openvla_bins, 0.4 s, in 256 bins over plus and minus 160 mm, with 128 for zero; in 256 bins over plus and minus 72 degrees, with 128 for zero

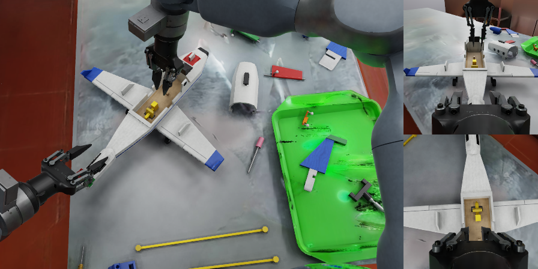R -97 -108 893, -16 57 80, -76 -59 27, 22. L -236 42 830, 52 -42 74, 79 55 -25, 49. Camera 900, 0 -41 -91

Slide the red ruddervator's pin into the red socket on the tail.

213 89 112 131 148 153 71 123 122 94 128 128 128 124
